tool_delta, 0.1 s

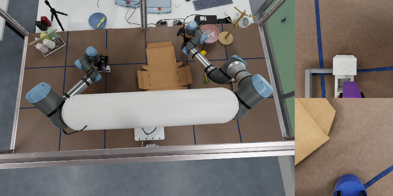R 355 1579 916, 0 100 0, 54 0 84, 34. L -437 1537 662, -1 100 0, -2 0 -100, 29. Camera 1628, -1 97 23, 100 1 0

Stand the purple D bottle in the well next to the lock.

R498499502500500500501 L502489502500500503471
